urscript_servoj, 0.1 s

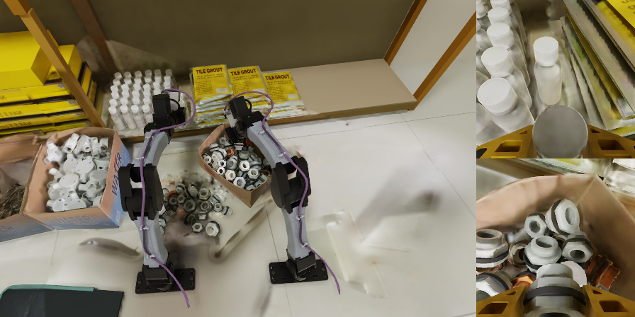R joints 20 122 115 -50 -1 -5, 503 -38 162, 49 21 -85, 43 -90 3, 34. L joints -3 119 101 -11 4 2, 609 191 214, 87 -11 -48, -13 -99 0, 26. Camera -152 -10 968, 56 -4 -83, -6 -100 0
servoj([0.3563, 2.1378, 1.9992, -0.8754, -0.0225, -0.0874]) # right
rq_move(162) # right
servoj([-0.0437, 2.0774, 1.7681, -0.1890, 0.0752, 0.0409]) # left
rq_move(184) # left

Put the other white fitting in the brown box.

servoj([0.3647, 2.1396, 1.8747, -0.7477, -0.0513, -0.1012]) # right
rq_move(255) # right
rq_move(255) # left
